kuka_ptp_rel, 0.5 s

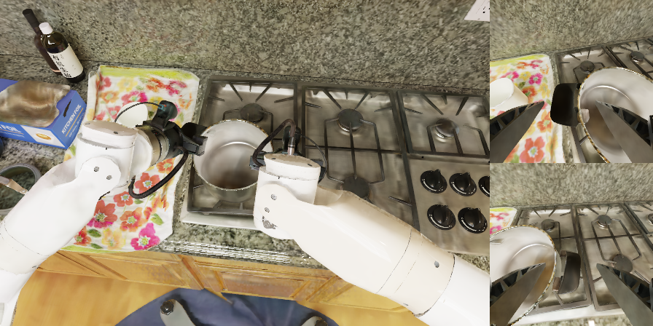R joints 19 -58 -10 -94 151 18 -73, 590 -80 176, 66 -5 -75, -8 -100 1, 85. L joints 16 -47 -31 -90 -116 57 55, 637 158 172, 67 -16 -72, -23 -97 0, 84. Camera 228 -34 773, 50 6 -86, 12 -99 -1

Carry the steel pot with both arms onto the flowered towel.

R: PTP_REL {A1 -1.05, A2 -0.36, A3 -0.26, A4 0.95, A5 -0.83, A6 0.02, A7 1.17}
L: PTP_REL {A1 0.82, A2 -0.24, A3 0.27, A4 0.81, A5 2.55, A6 -0.46, A7 -2.27}
L: GRIP(84.7)
